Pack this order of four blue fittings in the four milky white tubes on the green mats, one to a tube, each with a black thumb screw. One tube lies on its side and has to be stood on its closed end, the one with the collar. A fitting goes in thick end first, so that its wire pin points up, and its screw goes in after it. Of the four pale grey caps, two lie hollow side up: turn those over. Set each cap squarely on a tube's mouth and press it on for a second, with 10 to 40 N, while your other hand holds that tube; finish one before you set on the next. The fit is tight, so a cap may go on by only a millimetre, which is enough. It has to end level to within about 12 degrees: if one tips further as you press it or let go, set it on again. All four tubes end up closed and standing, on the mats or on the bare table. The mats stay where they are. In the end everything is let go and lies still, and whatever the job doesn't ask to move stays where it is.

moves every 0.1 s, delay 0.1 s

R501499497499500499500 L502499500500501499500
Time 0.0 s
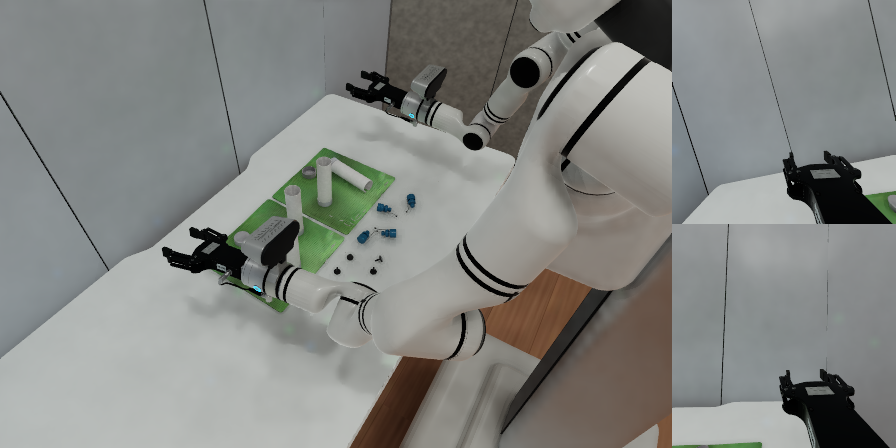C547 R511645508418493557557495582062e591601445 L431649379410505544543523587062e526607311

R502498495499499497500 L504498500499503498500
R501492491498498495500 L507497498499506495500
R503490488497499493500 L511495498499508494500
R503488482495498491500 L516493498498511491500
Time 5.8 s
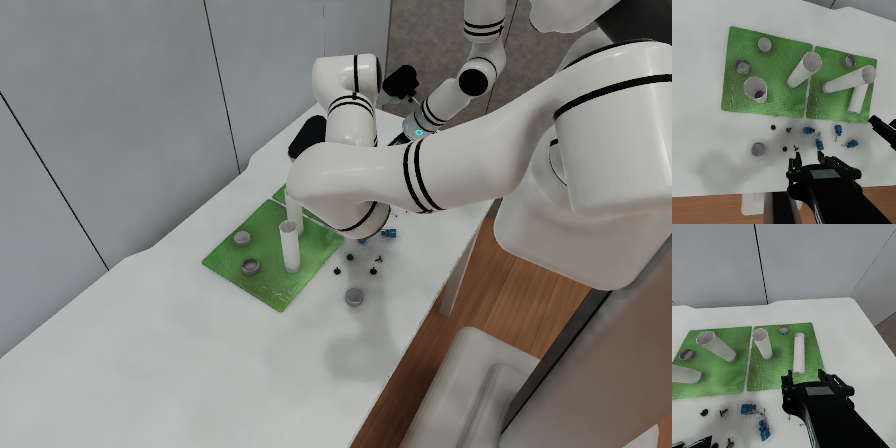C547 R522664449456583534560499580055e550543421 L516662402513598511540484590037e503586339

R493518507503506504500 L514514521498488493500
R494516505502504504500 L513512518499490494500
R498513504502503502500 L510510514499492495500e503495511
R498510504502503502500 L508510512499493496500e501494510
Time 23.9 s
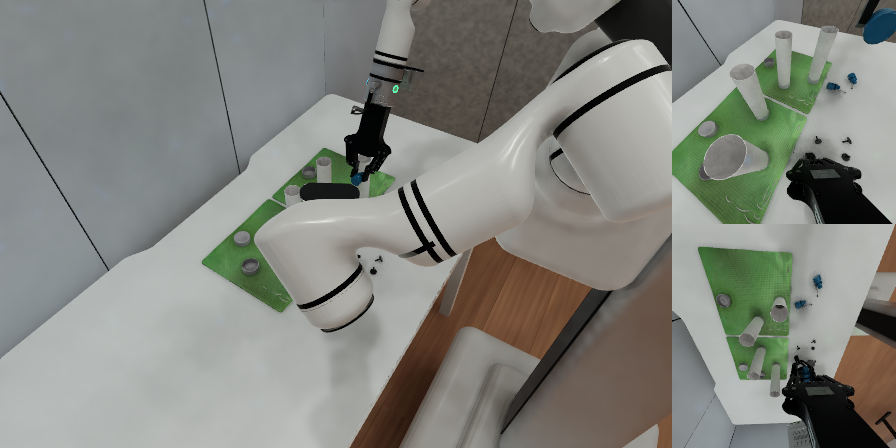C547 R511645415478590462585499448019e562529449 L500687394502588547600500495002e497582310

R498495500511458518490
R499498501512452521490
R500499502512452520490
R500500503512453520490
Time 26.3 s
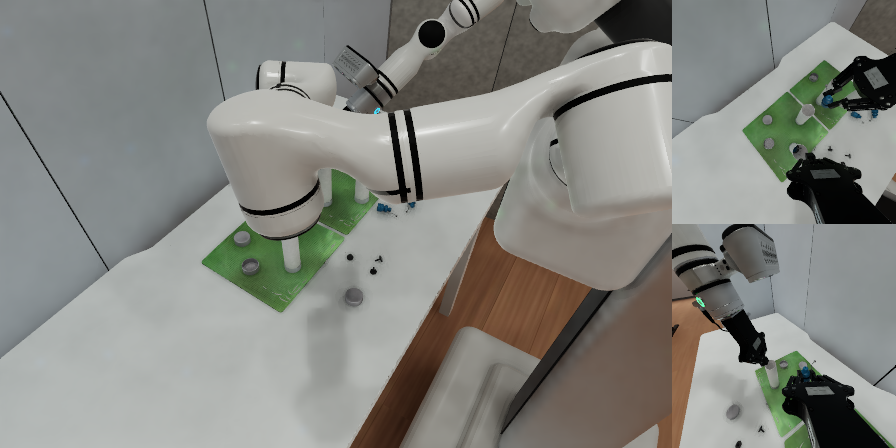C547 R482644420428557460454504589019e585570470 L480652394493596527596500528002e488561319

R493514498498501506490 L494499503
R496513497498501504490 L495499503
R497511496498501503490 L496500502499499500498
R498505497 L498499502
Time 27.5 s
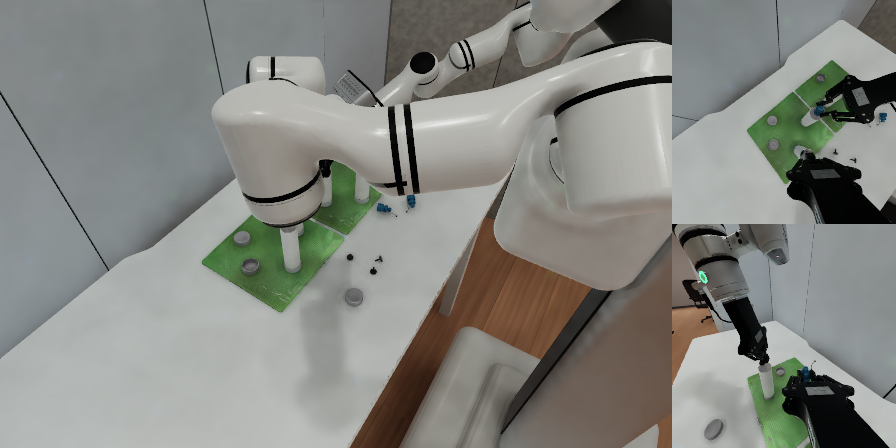C547 R477650418422547460454500589019e591592459 L476652396492597525595500531002e488561322

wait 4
R500503500 L501503501
R501506500 L501506501
R502511499 L500508500
R502514499 L499508499
R502513498 L499506498499500500520
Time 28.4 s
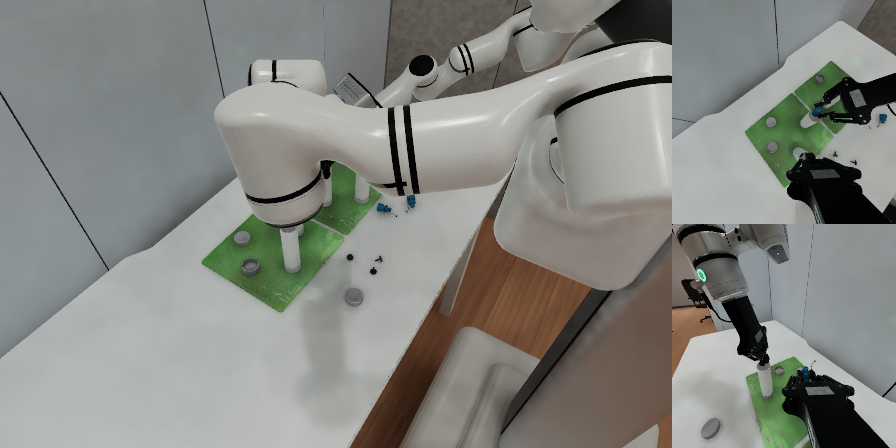C547 R476653419421547460454499589019e591593457 L477654397492596525595500531002e488562323

R502510497 L499503498499500500520
R500504498 L499501498499499500516
R501504498
R502504498500500500514 L501501498
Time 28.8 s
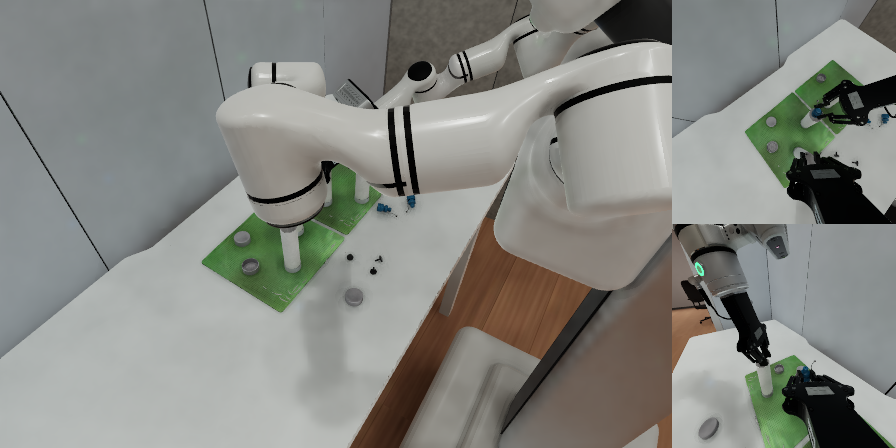C547 R476655419421546460455500589019e591596454 L477654397492596525595500531021e488563323

R503504499500499500506 L500501498
R503504499
hold
hold
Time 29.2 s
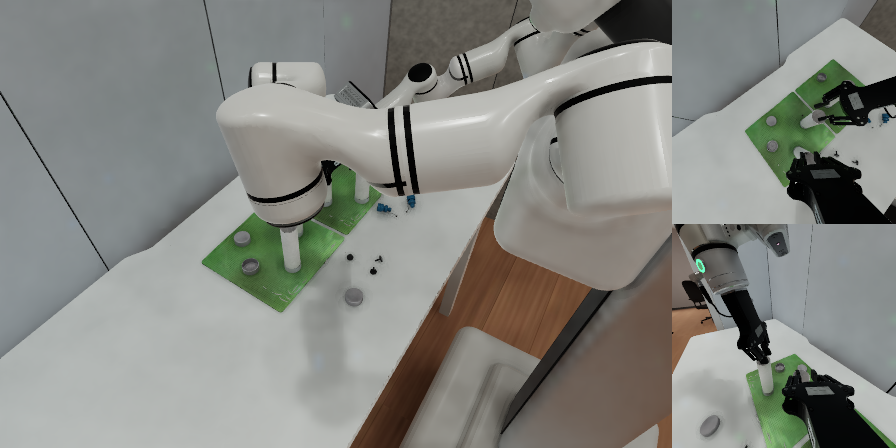C547 R477656419421546459454500589026e592596454 L477655396492597524595500532022e488563323

hold
hold
R503494500500501499500
R507490502
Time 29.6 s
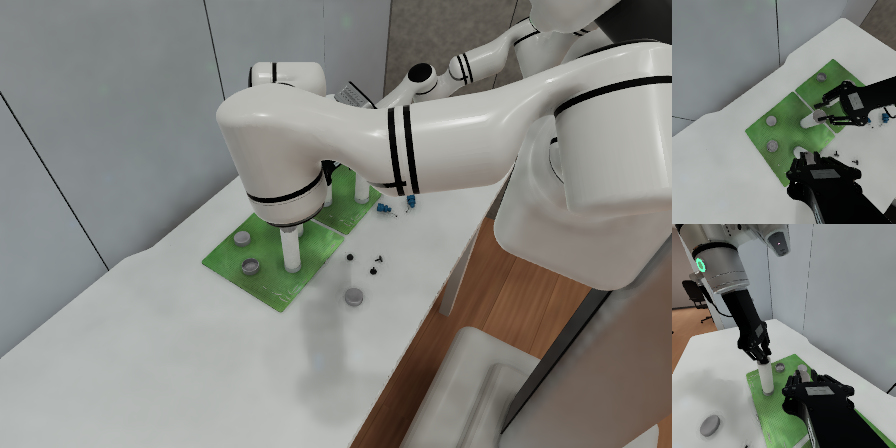C547 R477656418421547459455501589026e592595455 L477655396492597524595500531022e488563323

R517486509502504497500 L503499498500501500500
R529490514503508493500 L507497497
R530489519505509494500 L510499496500503500500
R521486526506511495500 L511501496500504500500
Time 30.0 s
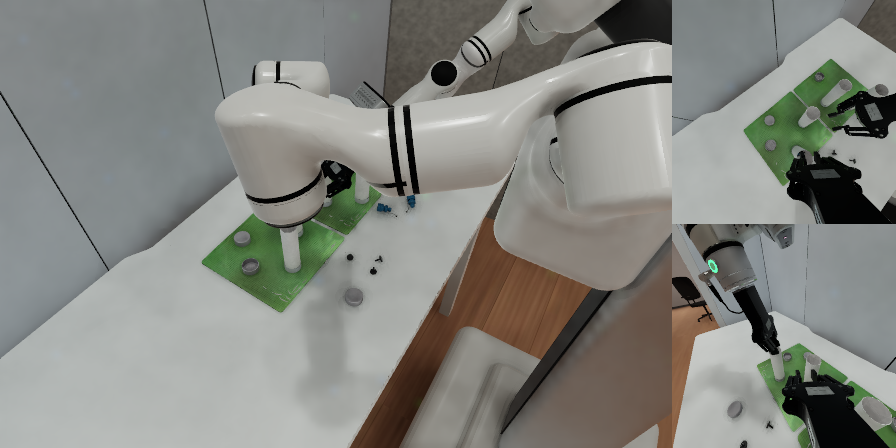C547 R489657417425555464461507592026e591581466 L479654396492597525595500530022e488562323

R513488518504509496500 L509502496
R517493510502509494506 L512504497500504500500
R529503509501510491506 L517507497500506500500
R525503506501508493505 L517507498500506500500
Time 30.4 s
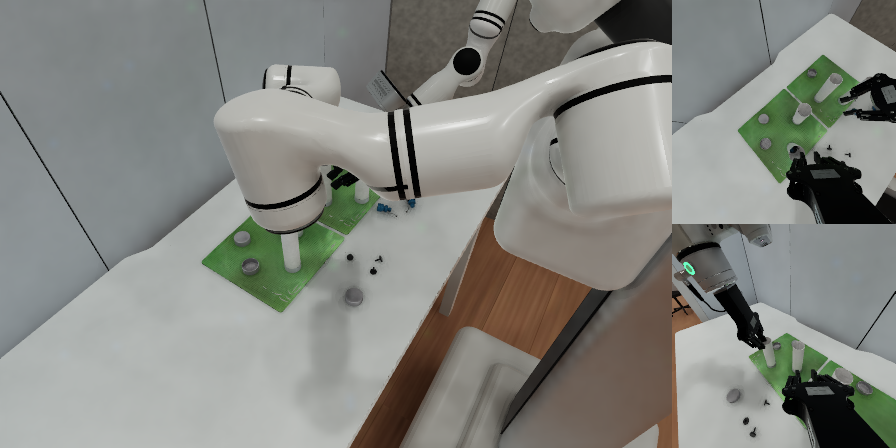C547 R499656424427564477475505597028e580562470 L483655395494597524597500525022e488563322

R524504507501508493500 L519510500500506500500
R530507507501510491500 L521513501500507500500
R526506506501508492500 L521513501500507500500
R525507506502508492500 L519514501500507500506
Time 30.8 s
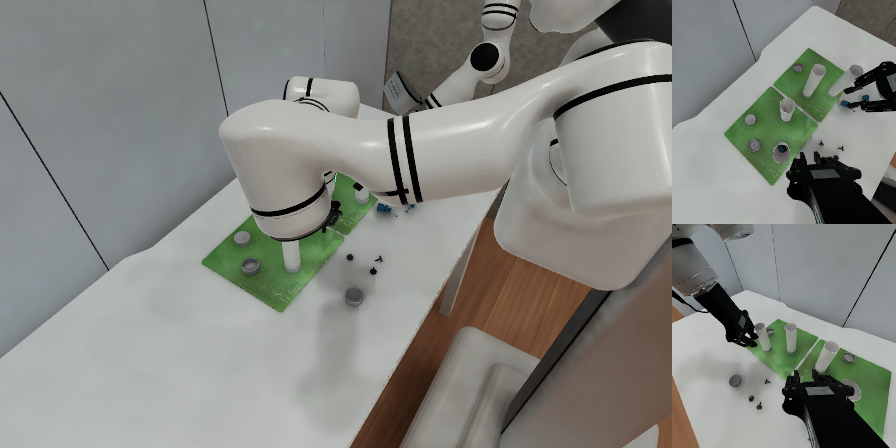C547 R511658426433573487488506599031e576556469 L491660394496597524599500516022e489566322

R530511508502509490500 L521516501500508500506
R527510504501508492500 L519514501500507499500
R525512505501508492505 L518514502500506499500
R526516507501509491505 L516516502500506500500
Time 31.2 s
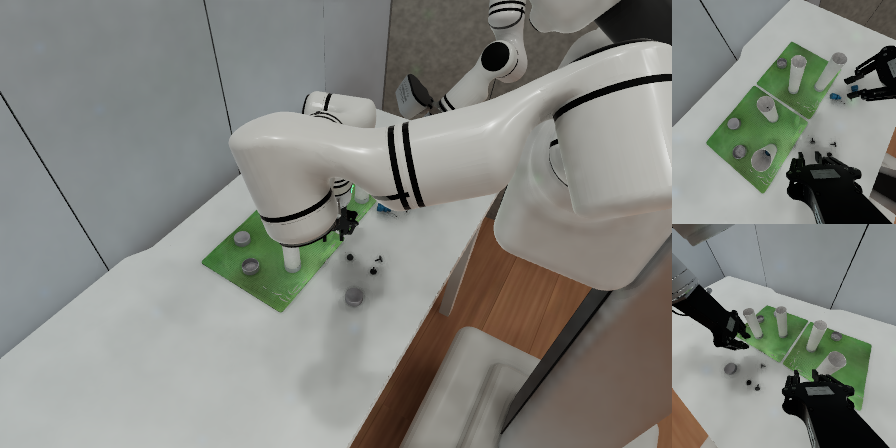C547 R522662430441580497501504600032e573555466 L499665395498597524600500506027e490569324

R524515507501508491500 L516515501500506500500
R517515505501506493500 L510511501500504500500
R512514504500505495500 L506508501
R510513504500504496500 L504507501500502500500
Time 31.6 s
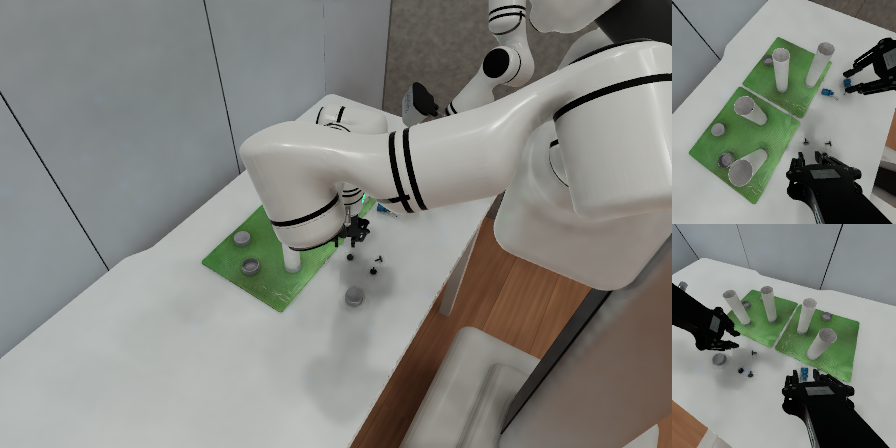C547 R530668432450586504511502599035e571556464 L504670395500597524600500499027e492573325

R509511504500504496500 L504505501
R508510503500503496500 L504504501
R505507502500502497500 L503503501
R503506501501502498500 L503504501500501500500
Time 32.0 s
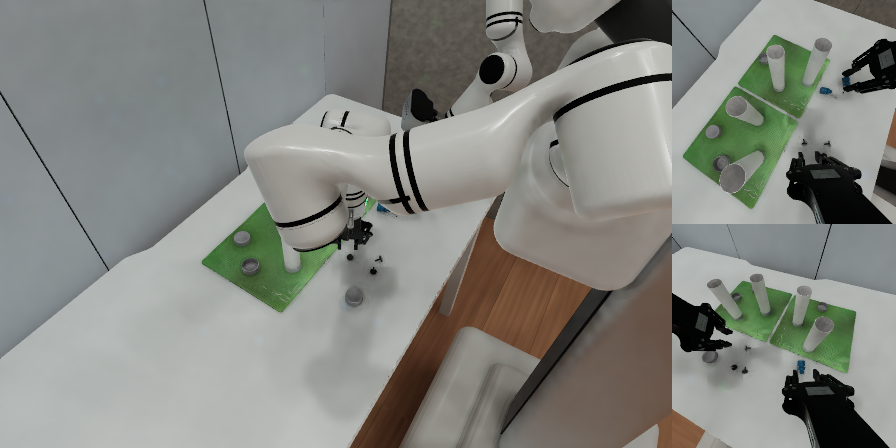C547 R533672434455589506516501599035e570558463 L506672396500597524600500497027e492574326

R502507501 L502505501
R502508501500501499500 L503505501500502500500
R502508502500502498500 L502504502
R502505501 L501502501
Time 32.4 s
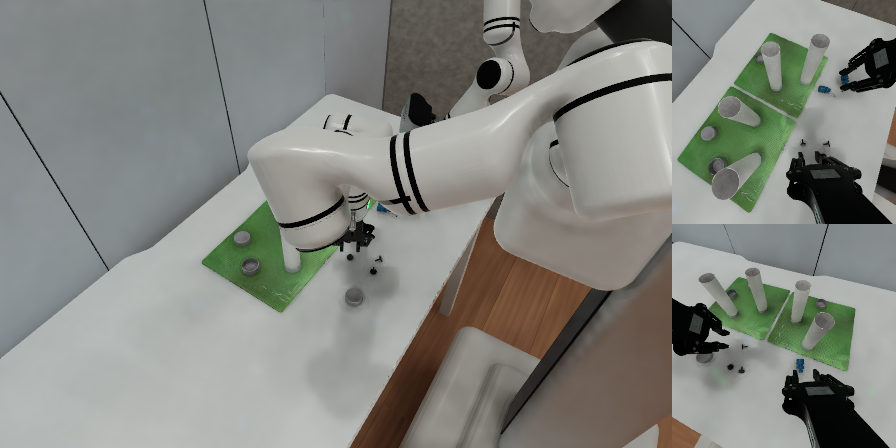C547 R533675435457590508519500598035e569559462 L507674396501597523600500495027e493575327

hold
hold
hold
L500506504
L500512506
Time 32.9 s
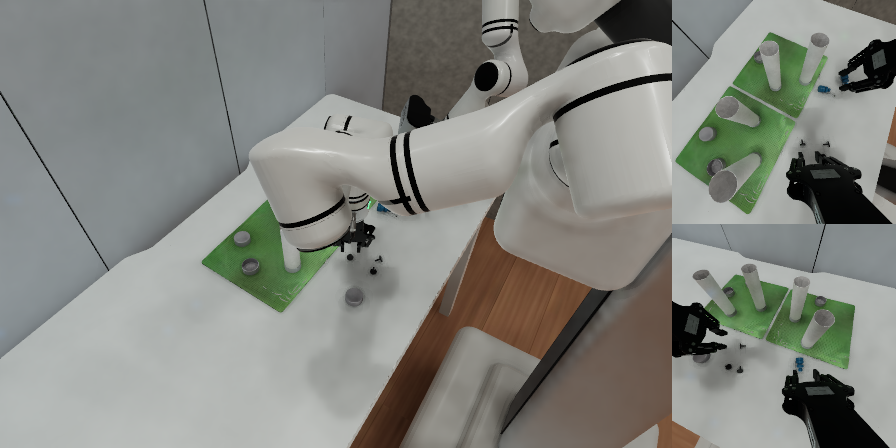C547 R534676435457590508519500598035e568560461 L507675396501597524600500495027e494576328

L501520508
L500525510
L500524509
L500520506
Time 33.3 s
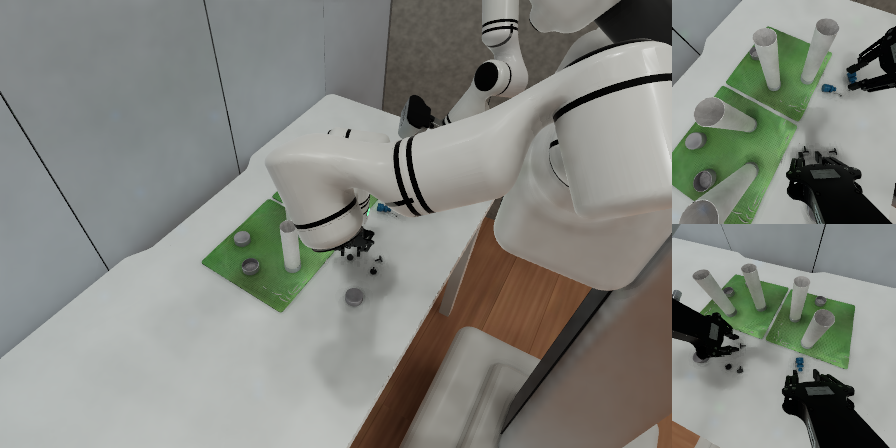C547 R534676435457590508519500598035e568560461 L507684400501597524600500495027e497580331

L500513504
L500508502
L500503500501500500493
L501501500501500499493
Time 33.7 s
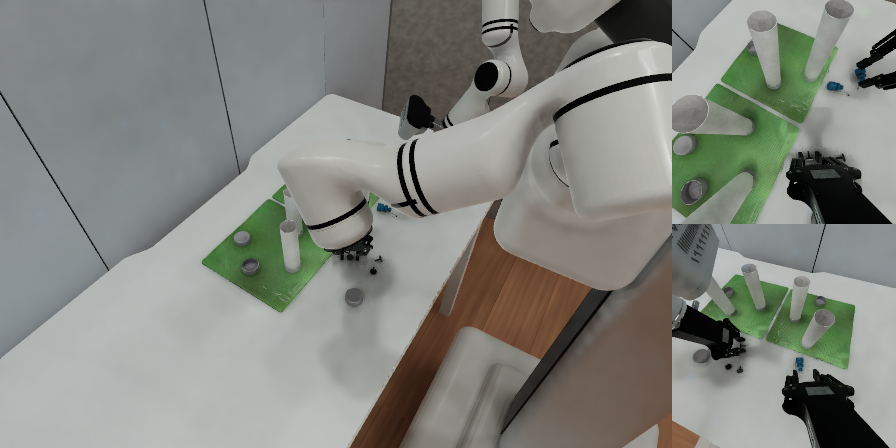C547 R534676435457590508519500598035e568560461 L507688401501597524600501495026e499583333

L500500499500500499486
L499500500500499500487
L499499501500499500489
L500499501500500500491
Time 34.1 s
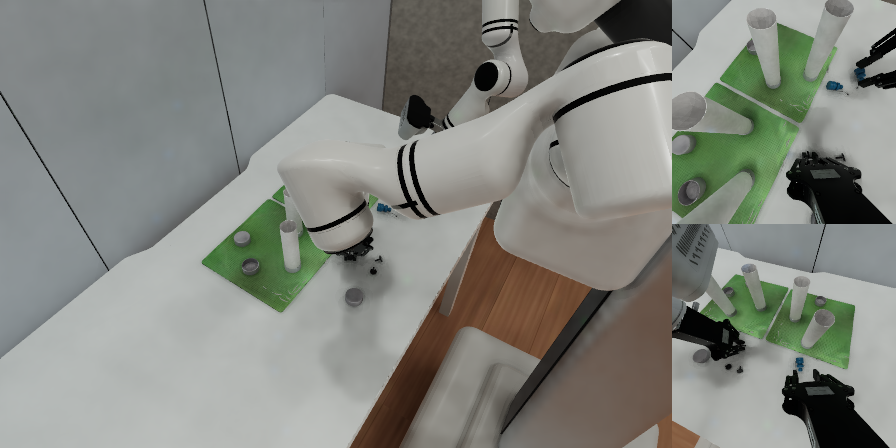C547 R534676435457590508519500598035e568560461 L507688401501597524600500495013e499583333

L500500500500500500495
L499500500500500500495
L499493500500500500495
L499486500
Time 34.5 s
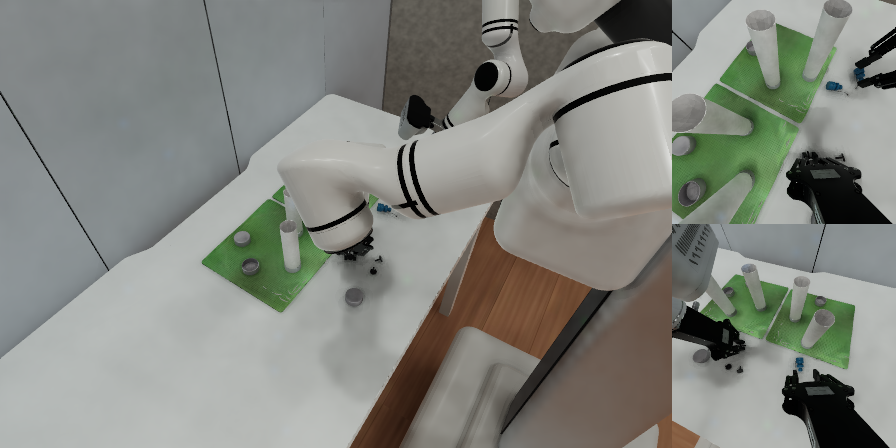C547 R534676435457590508519500598035e568560461 L507687401501597524600500495013e498582333

L495471504503499500490
L492461506504498500490
L482457509506498500490
L478458512507498500490
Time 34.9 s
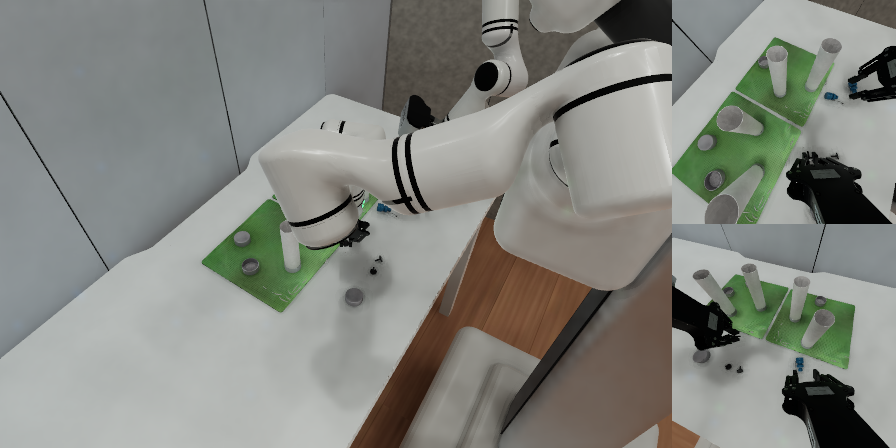C547 R534676435457590508519500598035e568560461 L504675402501596528600500497013e494577329

L468462515508497500490
L466465518508497500490
L461468519508496500490
L461468520508496500490
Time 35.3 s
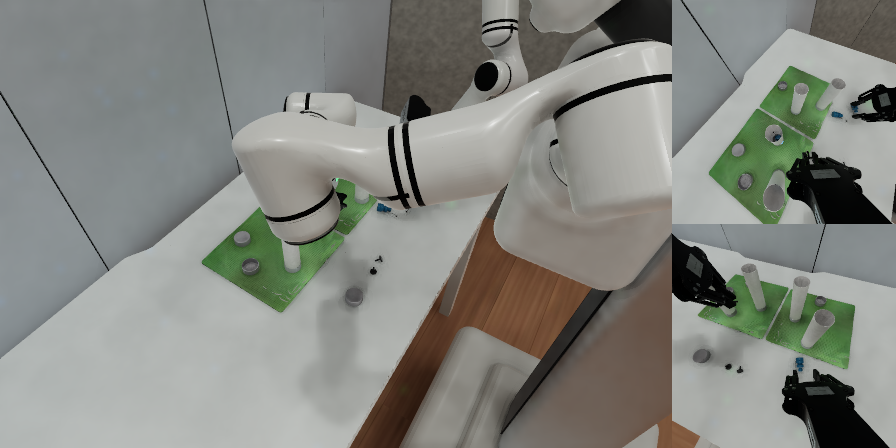C547 R534676435457590508519500598035e568560461 L492661408500593538600500500013e490570325

L470478517506496500490
L481487513504497500490
L490494509
L492495508
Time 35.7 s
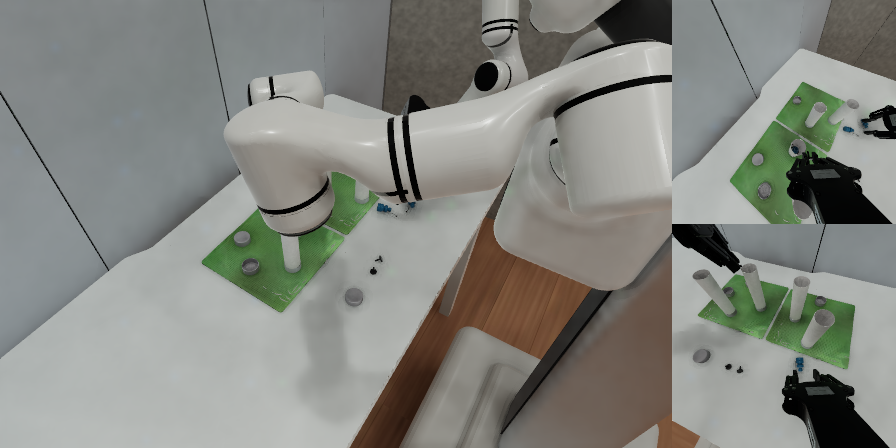C547 R534676435457590508519500598035e568560461 L481653414498590544600500504013e489567325

L494496507502500500490
L495496505
L498498503
L498500505
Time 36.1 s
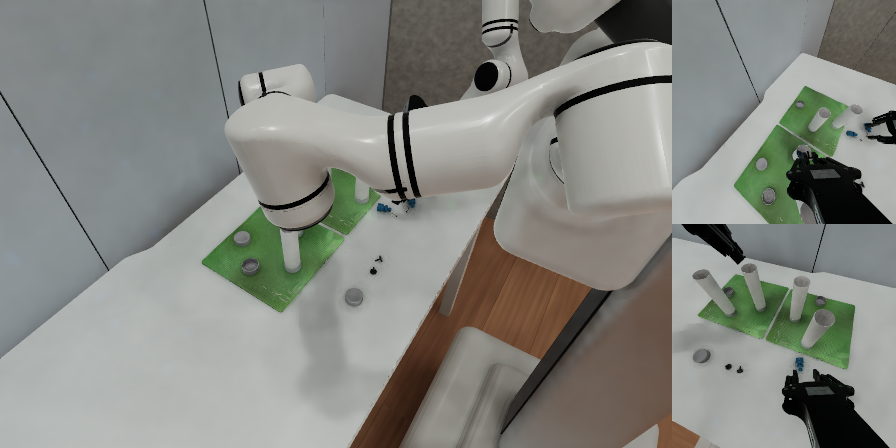C547 R534676435457590508519500598035e568560461 L478651416498589546600500505013e490567326

L498501507501499500490
L497501507
L498500505
L500499503
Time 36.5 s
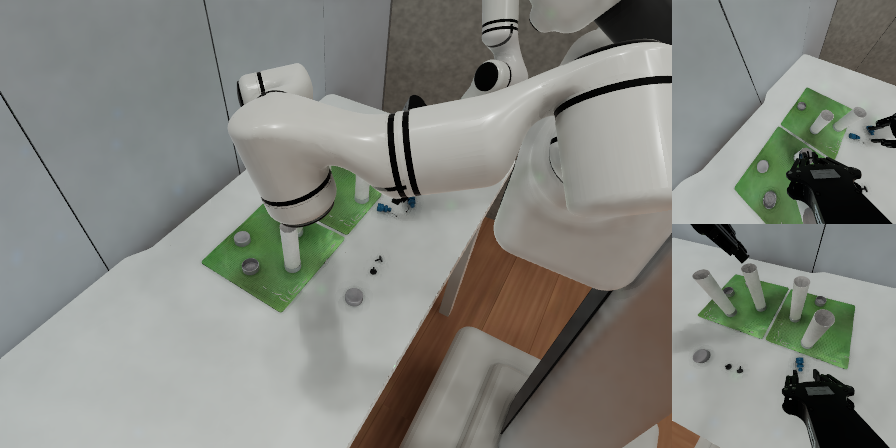C547 R534676435457590508519500598035e568560461 L477652418497589546600500506013e490567327

L501499502
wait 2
R497505500 L501503501
R494510501 L501506501
R492518502 L501509501
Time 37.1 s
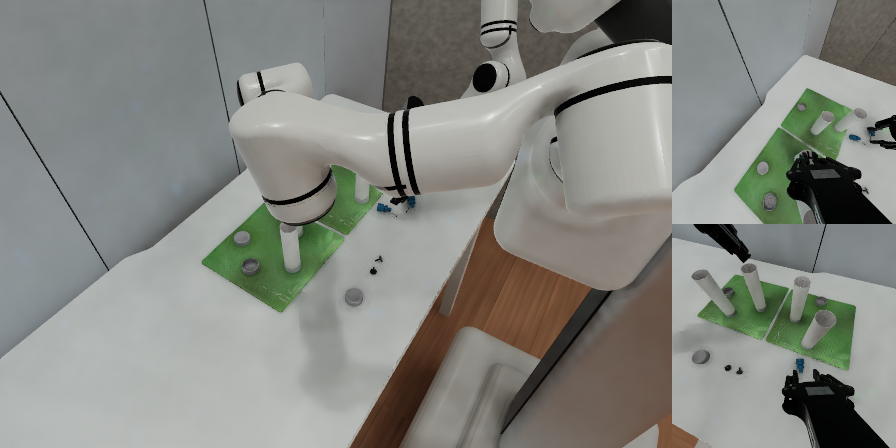C547 R532677435457590508519500598035e568561461 L477652419497588547600500505013e490567328

R491523502 L500510499
R491522501 L500506498500500500514
R493518500 L499503498500500500510
R497513500 L499501499500500500507
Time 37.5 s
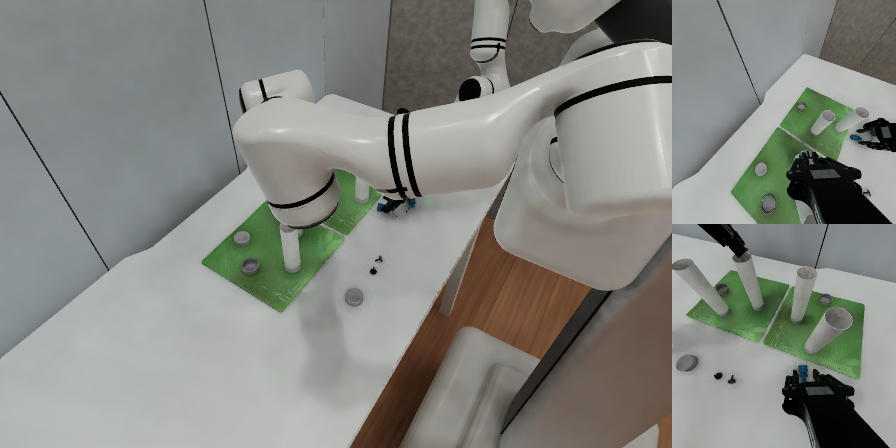C547 R528684436457590508519500598035e567565458 L478654419497588547600500505018e491569328

R500508499
R502504500500500500493
R502502500500500500493
R501501501500500500486
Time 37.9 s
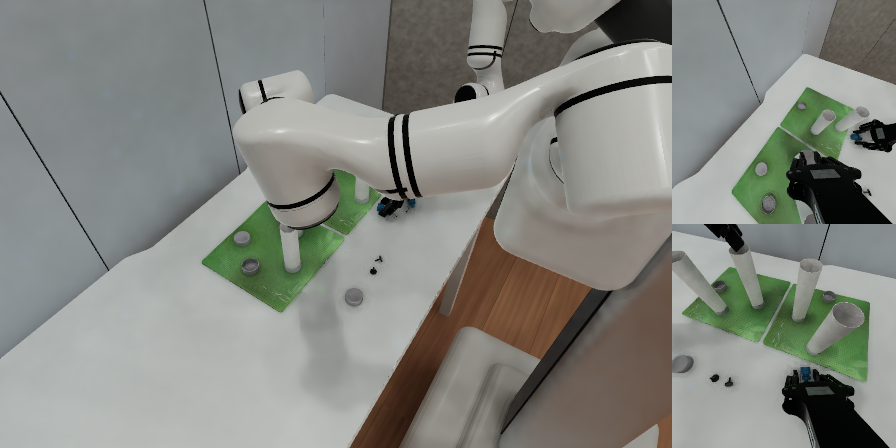C547 R527687436457590508519500598032e567567457 L477654419497588547600500505022e491569328

R501501501500500500486
R501501501500500500486
R501501501500500500488
R501501501500500500493
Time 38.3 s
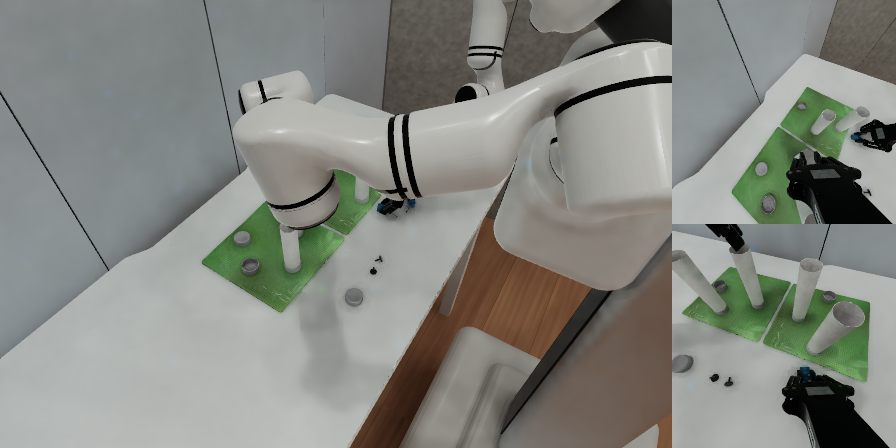C547 R527687436457590508518500598020e568568457 L477654419497588547600500505022e491569328

R501501501500500499493
R501494501500501499493 L501498497
R501487501 L502496496499501500500
R497473502 L503496495499503501500
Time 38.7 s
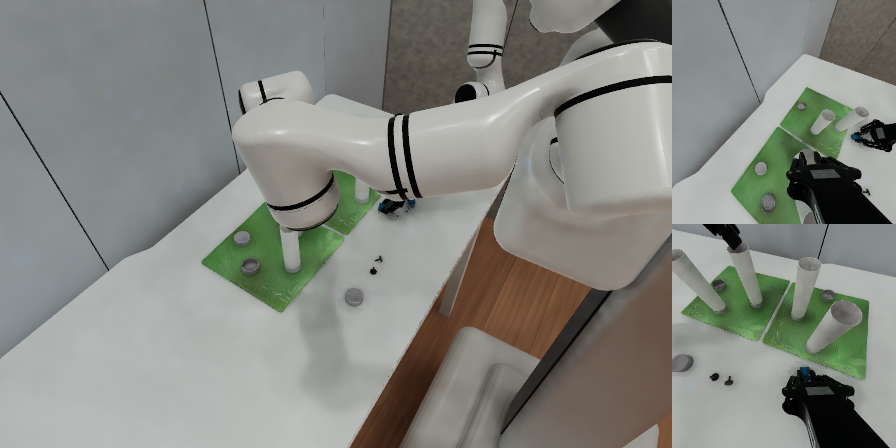C547 R528686436458590508519500598019e567566458 L478654418498588547600500506022e490569328

R494464503 L505496495499504501500
R493468504 L505497495
R493468505 L505498494499504500500
R494464505 L507499493499506500500
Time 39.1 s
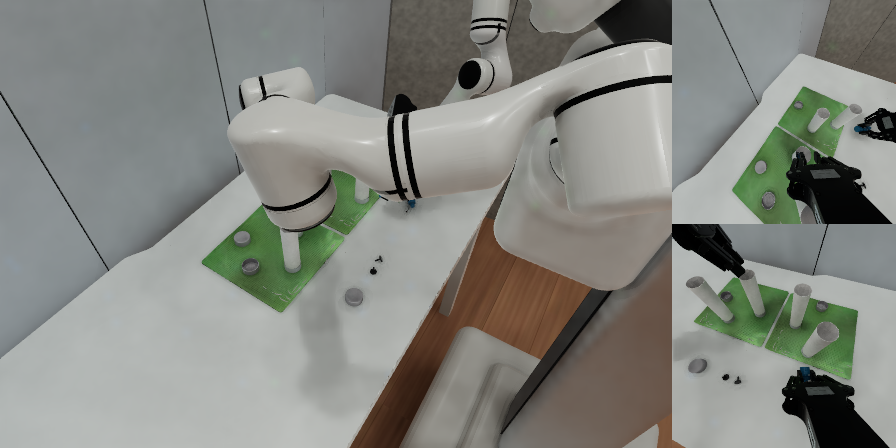C547 R528675436458590508519500598019e566555459 L479652417499589546600501501022e490567326

R491462505 L507499494499505500500
R491462506 L508500494499506501500
R492461505 L510501494499508501500
R492468504 L508502494498506500500
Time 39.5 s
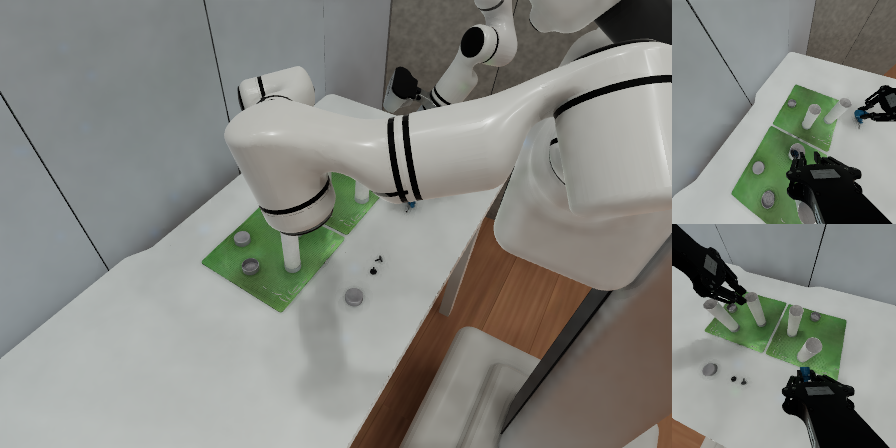C547 R527661438458591508520500598019e566542459 L482652415502589546600502492022e490567325

R493477504 L509504494498507501500
R496482503 L511505494498510502500
R497489501490520503490 L514506493498512501500
R497495500480541505490 L515507493497511500500
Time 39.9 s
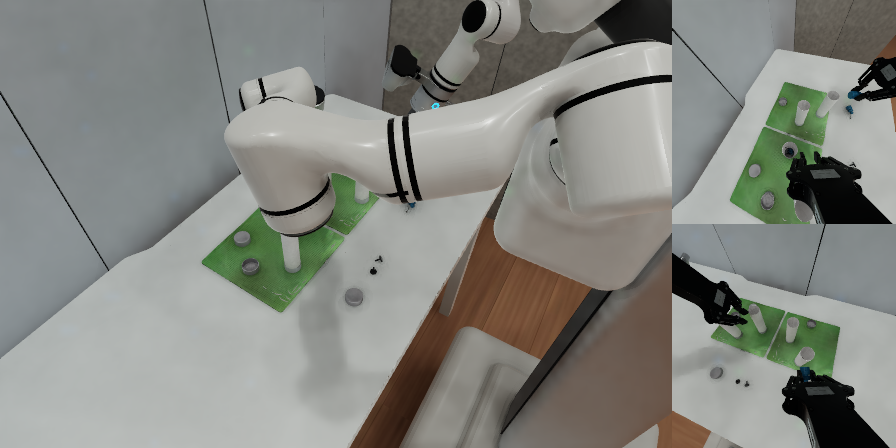C547 R524653438457590508525503597020e568533459 L486653413506590543598504479022e490567325

R503501504477550504490 L513507493497510501500
R504502505477550503490 L514507494498511501500
R504502504477549504490 L514507494498512501500
R503502504477549504490 L514507493497511501500
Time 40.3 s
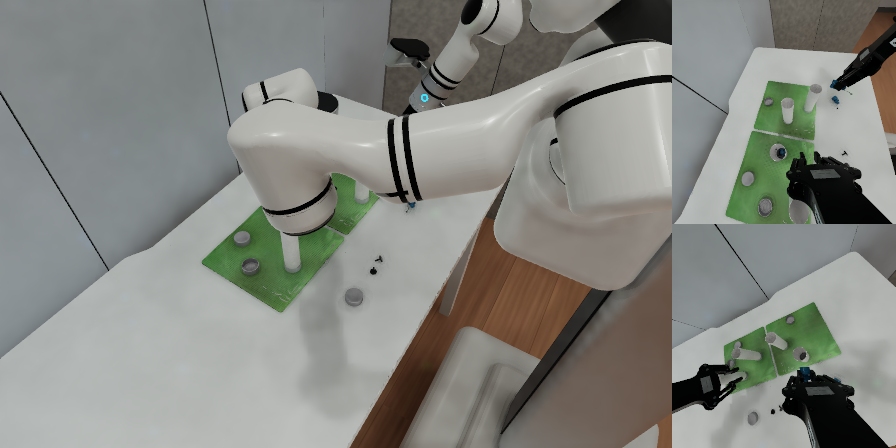C547 R524651438456590508578534552019e574539466 L491656410511591539593504464022e490568326

R504503503477549503490 L513507493497511501500
R504502503477549503490 L514507494498512501500
R503503502477549504490 L513507494498511501504
R504504501476549504490 L513507494498511501500
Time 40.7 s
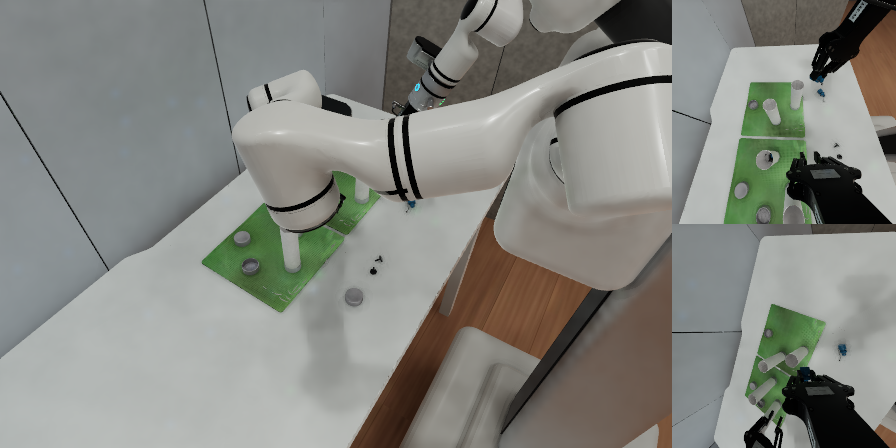C547 R523651439456590508586544473019e581548472 L496659408516592535586505449023e491569328

R504503500476548504490 L513507494497511501500
R504503500476548503490 L513507493497511501500
R504503499476549503490 L514507494498512502500
R504503500477549503490 L513507494498511502500
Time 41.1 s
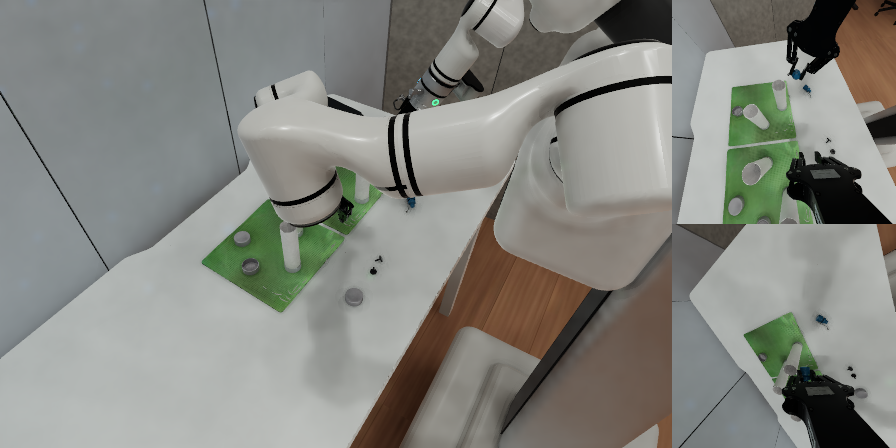C547 R524651439456590508529523407020e588560475 L502662405519594529575505434026e491570331

R503503500486527504490 L514507494498512501500
R501502500496506505490e519516502 L513507494497512501500
R498499502498499510490e530515505 L513507493497511501500e501497510
R496497503497499514490 L513506494498511502500
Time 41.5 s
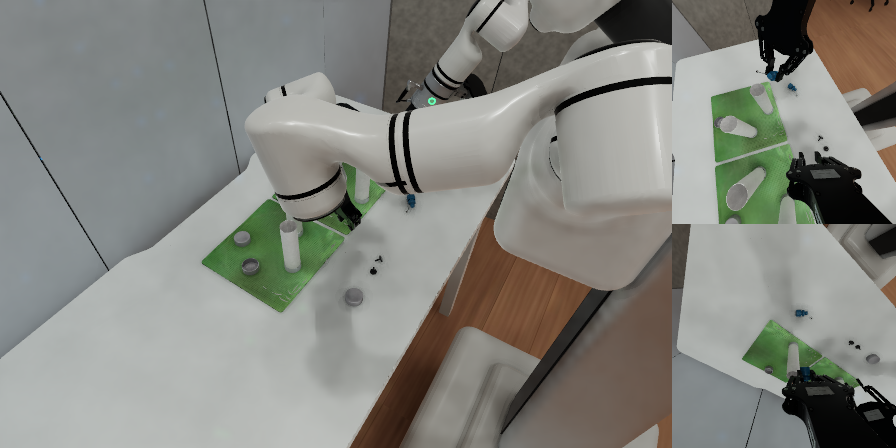C547 R523652440452587507506512401020e595567475 L507664403522595523565504424026e492571333

R498498506496500516490 L512507494498511502500
R497497508496500517490 L513507495498512502500
R498499508496500517490 L512508494497512501500
R498499508497500517490 L511508494497512502500
